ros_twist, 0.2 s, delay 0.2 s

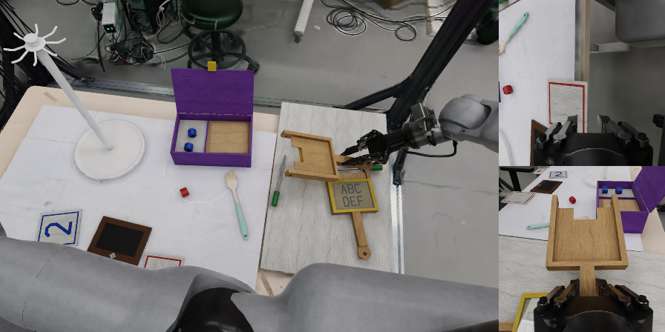R 466 -10 95, -15 77 -62, 98 19 0, 22. L 29 418 29, 65 1 -76, -76 -3 -65, 29. Camera 6 173 872, 46 7 -88, 15 -99 0

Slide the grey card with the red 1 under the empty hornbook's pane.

right_twist: {linear: {x: 0.000, y: 0.000, z: 0.000}, angular: {x: 0.00, y: 0.00, z: 0.00}}
right_gripper: {position: 0.000}
left_twist: {linear: {x: 0.029, y: 0.003, z: -0.028}, angular: {x: 0.02, y: -0.15, z: -0.07}}
left_gripper: {position: 0.030}
